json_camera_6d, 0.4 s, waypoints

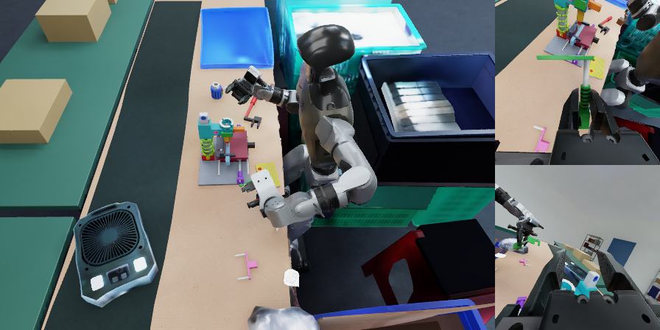R -43 -214 1036, -31 44 -84, -77 -63 -5, 45. L 41 79 927, -21 -17 96, 91 -40 13, 13. Camera 948, 0 -61 -79
{"right": {"position": [-0.043, -0.214, 1.036], "rotation": [0.557, -0.637, -0.533, -0.772, -0.634, -0.050], "gripper": 0.045}, "left": {"position": [0.041, 0.079, 0.927], "rotation": [-0.367, -0.898, -0.242, 0.906, -0.404, 0.125], "gripper": 0.013}}

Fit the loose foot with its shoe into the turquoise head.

{"right": {"position": [-0.043, -0.210, 1.031], "rotation": [0.559, -0.638, -0.530, -0.772, -0.633, -0.054], "gripper": 0.046}, "left": {"position": [0.008, 0.003, 0.926], "rotation": [-0.414, -0.641, -0.646, 0.816, -0.576, 0.048], "gripper": 0.000}}
